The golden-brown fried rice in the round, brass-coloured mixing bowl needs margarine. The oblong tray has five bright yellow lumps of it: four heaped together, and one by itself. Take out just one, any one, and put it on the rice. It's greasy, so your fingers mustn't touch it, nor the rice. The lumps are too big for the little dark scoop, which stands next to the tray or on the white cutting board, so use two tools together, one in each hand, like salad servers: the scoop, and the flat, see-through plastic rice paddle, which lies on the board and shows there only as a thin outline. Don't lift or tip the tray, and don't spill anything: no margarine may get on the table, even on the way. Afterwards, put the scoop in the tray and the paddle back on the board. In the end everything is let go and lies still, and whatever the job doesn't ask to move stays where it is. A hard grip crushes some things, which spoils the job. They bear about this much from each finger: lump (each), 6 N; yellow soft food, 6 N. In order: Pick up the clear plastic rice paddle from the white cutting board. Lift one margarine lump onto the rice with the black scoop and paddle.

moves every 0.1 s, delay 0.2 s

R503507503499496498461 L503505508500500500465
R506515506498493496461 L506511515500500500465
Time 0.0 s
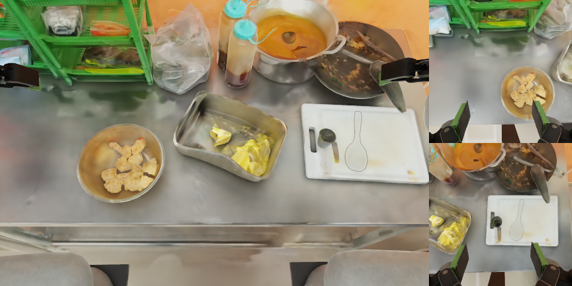C563 R588616346498587550600502501088e576575195 L409618342501588548600498501088e427574193

R510525511496488494463 L511518526500500500467
R515532516495484492479 L517525535499500500483
R515532518495484492500 L520525536
R514533519494483492500 L525526537
R514533520494482492500 L528526538
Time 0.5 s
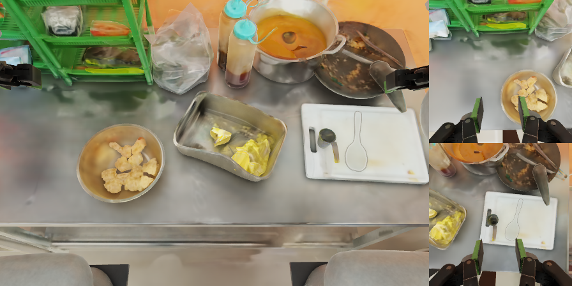C563 R591623347497588547599496513049e578571198 L411624348500587548600500501053e426569198

R513529518495483492500 L527522534
R513529518495482492500 L530521532498499499500
R514528518494482492500 L533521531
R513525517495483493500 L532517529
R514524517495482493500 L536517529
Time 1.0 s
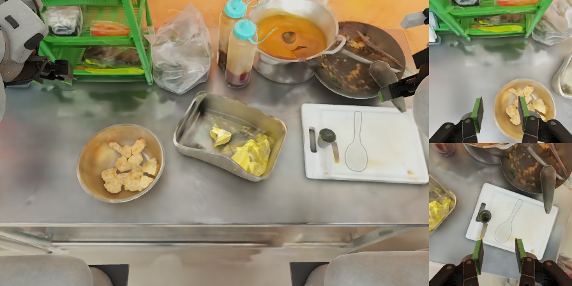C563 R594634351496591541594490532048e583564207 L418633358500588547600500500053e424559210

R515525518494481493500 L539518528
R514522517495483493500 L537516525
R514523518494482493500 L541517523499499498500
R514524518494482493500 L543517522499498498500
R514522517495483493500 L541515520499498498500
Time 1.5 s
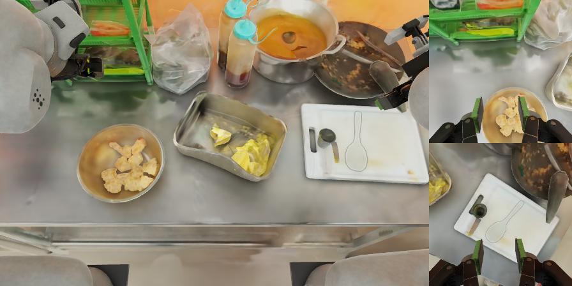C563 R597644355494594534584487552048e587558217 L429641366499589546600501500053e425553222

R514522517495482493500 L544515519499499498500
R514523517494481493500 L545515517
R513521516494482494500 L541514516
R514521516494482494500 L543514514499499498500
R514522516494481494500 L544514513
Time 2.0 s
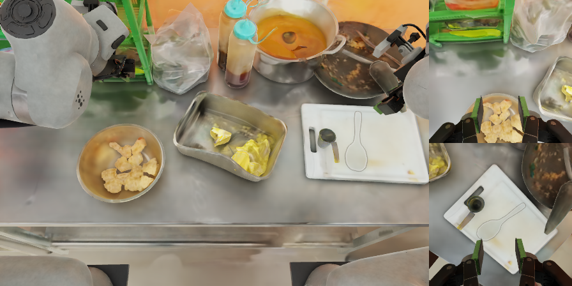C563 R600653358493596526570486570048e591553228 L444647370499589545600500500053e428549233

R513520515495482494500 L540512512
R513520515495481495500 L541512511
R512520515495481495500 L541513511
R511518514495482496500 L538511510500498500500
R510519515495482497500 L541511509
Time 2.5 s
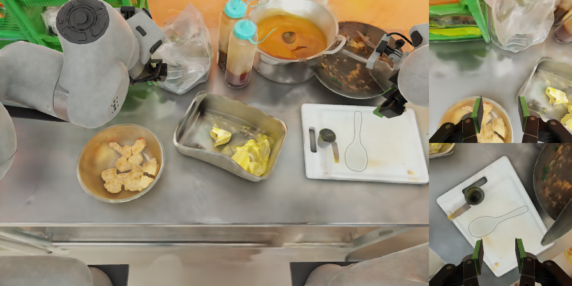C563 R603660361493598518552488585048e592550240 L460653372501590544600499500053e431548241

R510519515494481497500 L543511508
R508518514495483498500 L540510508
R508518513494482498500 L542511507
R508519512494481499500 L544511506500499499500
R507517511494483499500 L541509506
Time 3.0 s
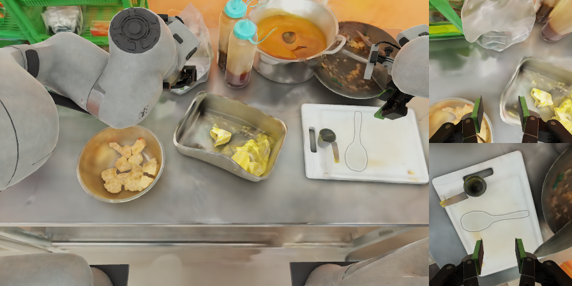C563 R605667363493599511531492595048e592548252 L475658372500590543600500501053e434547249

R508517511493482499500 L543509504
R507517510493481499500 L545510503499499499500
R507515509493483500500 L541509503
R507515509493482500500 L543510501
R507515508493481500500 L544509500
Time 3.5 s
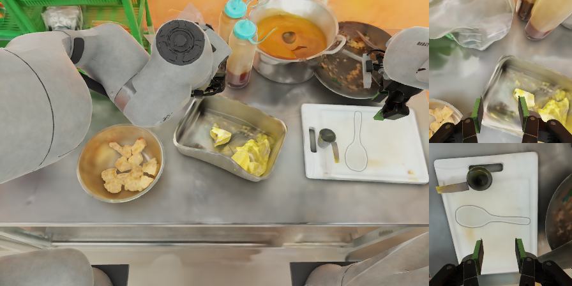C563 R607673366492600504508497600048e589548263 L490662371500590544600500501053e436548257

R506514508493482500500 L541509501
R506515507493482501500 L544509499498499499500
R506515507493481501500 L546509499497498499500
R506514507493483501500 L543509499497498499500
R506514507493482501500 L546509497
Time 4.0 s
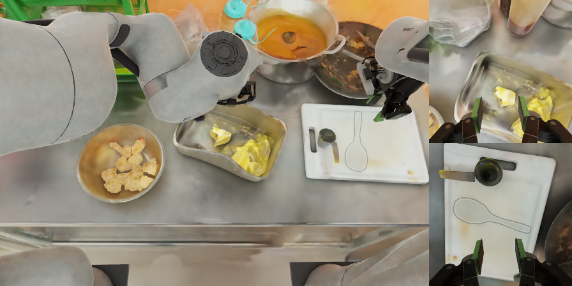C563 R608679368491600496485503599048e582549275 L505665369500590543600500501053e436549268

R505514507493481502500 L549510495
R504513507494483502500 L546510495
R504513507493482503500 L547510494
R505514506493482504500 L547510494
R506513506494483504500 L543509496
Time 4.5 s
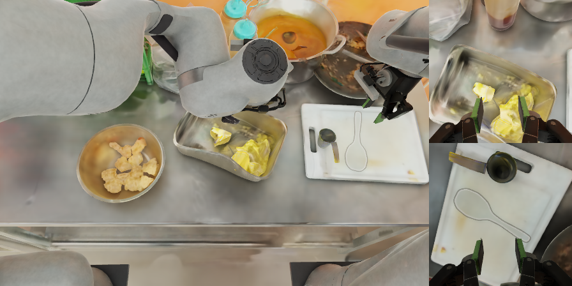C563 R609683369492599487463509593048e576552285 L520669366500591541600500501053e436552281

R507513506494483505500 L545510496499499500500
R506514506494482505500 L546510495
R504512505494483506500 L543510497
R504513506494483506500 L545511495
R503513506494482507500 L547511495500498500500
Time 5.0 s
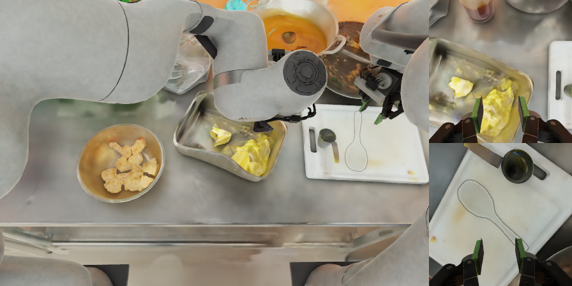C563 R610688370492597479443513581048e573555294 L535672362500592540600500501053e441557291

R503512506495484507500e509513521 L543510495
R503513505495483507500e515512520 L545511495
R504512504495483508500 L547511494500498500500
R507509502495483507500 L543511495
R508508502495483507500 L545512494
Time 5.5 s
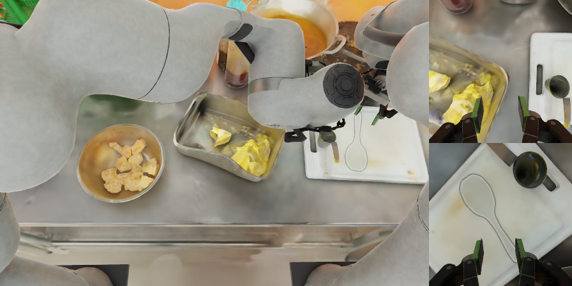C563 R609693371491595472426513566048e574559301 L550676358500592539600500501053e449564298

R508508502495482508500 L546513494500498501500
R508507502495483507500 L543512495
R507509503495482508500 L545513494
R506511504495482509500 L545514495
R504512505496483509500 L542514495
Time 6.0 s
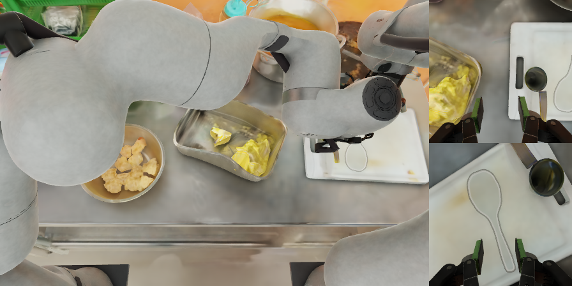C563 R610696371491593464413510549048e589562302 L565680353499593537600500501053e459572301

R504510506497489507500 L531511499501498500500
R504508506498490507500 L526510501
R504506505498491506500e536520501 L522509503
R502504504497490505500 L520508503
R502504503498492505500 L519507502
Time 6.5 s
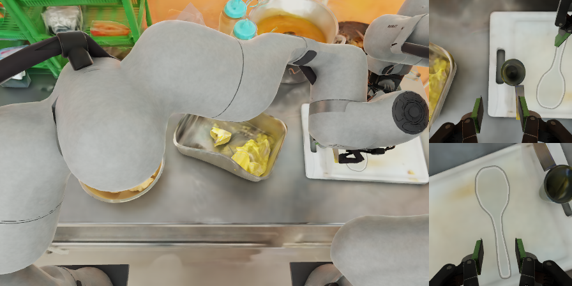C563 R611700371490591459406505534048e605567302 L577685349499593536600501501053e468581303

R503504503498493504500 L517506501
R503505503498495503500 L514506502
R503507503499496503500e527518499 L512506503
R503508502499496502500e528520498 L510506504
R502509502499497502500 L510506504
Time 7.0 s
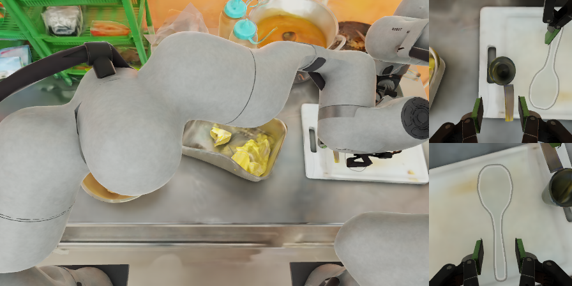C563 R610701372490590457403502526048e612571302 L582688348499593536600501501053e472585303

R502509502 L509505504
R502506503e521517499 L508502504
R501503503e517514499 L506500505
R500500503 L505499505
R501499502 L504498505
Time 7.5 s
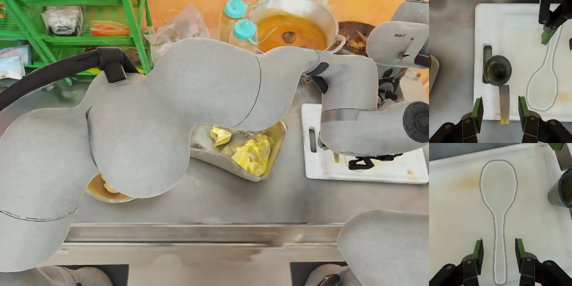C563 R611704372490589456402500522048e618575302 L583691348499593536600501501053e474588303

R502499501 L504498504
R502499501 L503498503
L503499502
hold
hold
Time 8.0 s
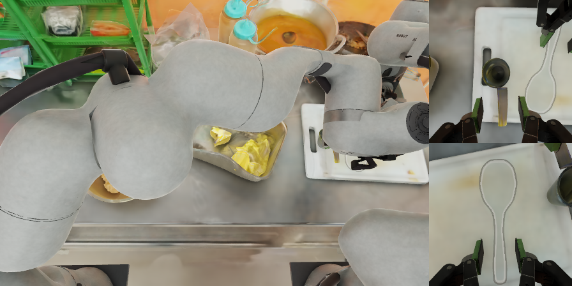C563 R611704372490589456403500522048e620577302 L584690349499593537600501502053e475588303

hold
hold
hold
hold
hold
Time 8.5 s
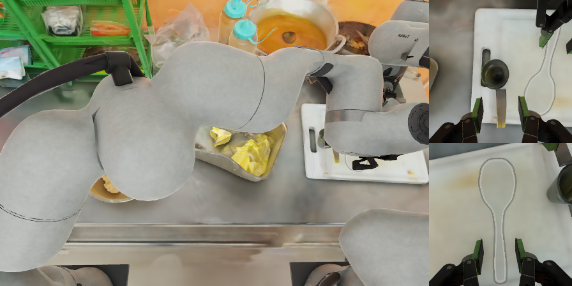C563 R611705373489589456403500523048e622578302 L585691350498593538600501503053e475589303

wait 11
R500500498 L499503499499500500493
R501501497 L499506499499500500493
R501502497e512507494 L499509499499500499493
R501503496e516510493 L499512499
R498504497 L500512499
R496508498500501503500 L500513499
R495510499500501504500e522519494 L501513499
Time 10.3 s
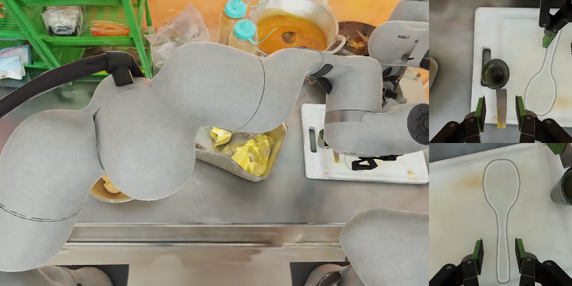C563 R612704372493589455402503522048e623579301 L584692350498593537600501503046e475589303

R495510500500501503500e523520494 L501512500
R494510501501502504500 L501513500
R494511502501502504500 L501513500
R495509502501502504500 L501511499
R495508503501501503500e520521495 L501510499
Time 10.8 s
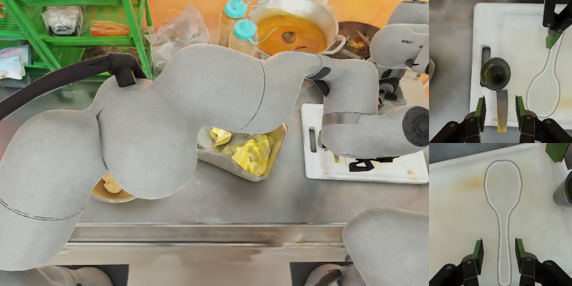C563 R613705371493589455402503522048e627581299 L584695350498593537600501502046e476591304

R494508504501501503500e521522495 L502509499
R493509504501501504500 L502507499
R493511503501502505500 L502506499
R494511503500502504500 L502505499
R494510504500502504500e518523497 L502504499
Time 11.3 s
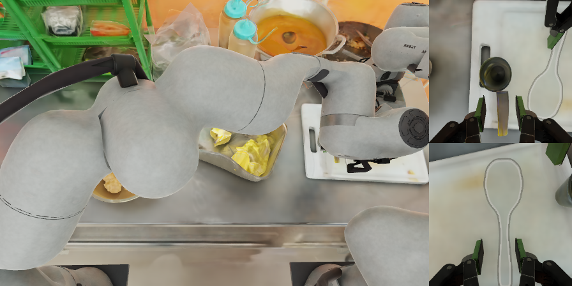C563 R613706371493589455402503521048e630585298 L584697350498593536600501503046e476592304

R494509504500501503500e518524497 L501504499
R494510505501501504500 L500503499
R493511504501502505500
R494511504501502505500
R494510503501502504500
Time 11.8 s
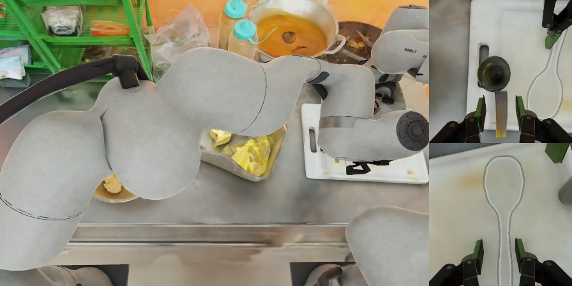C563 R613708371494589455402504521048e633588298 L585698349499593537600500503046e476592304

R494510503501501504500e515523497
R494510503501501503500e515522497
R493510503501502504500
R500500500500500500500 L500500500
hold
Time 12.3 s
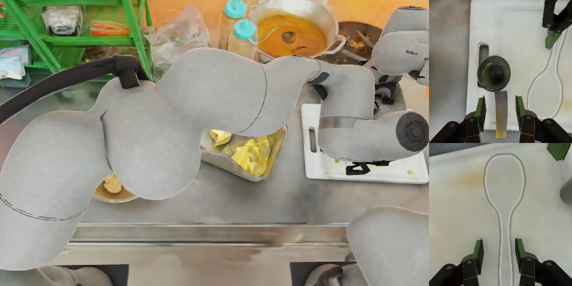C563 R613709371494589455402504521048e635590297 L585698349499593537600500503046e476592304

hold
R496501501
R496502501
R496503501e499499501
R496503500e499499501
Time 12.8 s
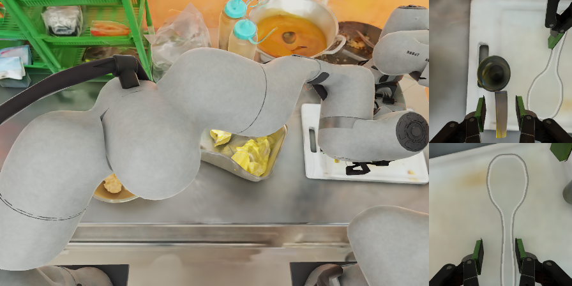C563 R614708371496589455402506521048e636591297 L585698349499593537600500503046e476592304

R496503500
R494502502500501504500 L500500501500500500494
R491501503501502505500 L501499501500500500494
R492500504501502505500 L501499501500500500495
R491500505501502506500e506509498 L501499501500500500496
R490500506501502507500e508512497
R491499506501502506500 L501499501500500500495
